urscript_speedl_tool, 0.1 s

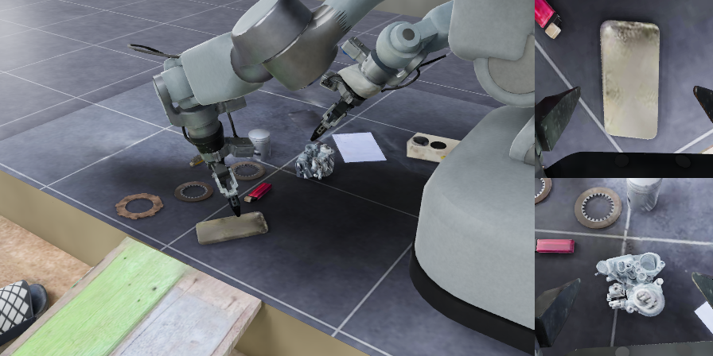R 127 613 1279, -51 82 25, 45 1 89, 101. L -74 664 1039, 25 97 8, 32 0 -95, 101. Camera 734, 0 50 87, 100 0 0

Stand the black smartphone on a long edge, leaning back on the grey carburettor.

speedl(in_tool([0.000, 0.000, 0.000, 0.00, 0.00, 0.00]), a=5) # right
rq_move(0) # right
speedl(in_tool([-0.026, -0.007, 0.067, 0.00, 0.00, 0.00]), a=5) # left
rq_move(0) # left
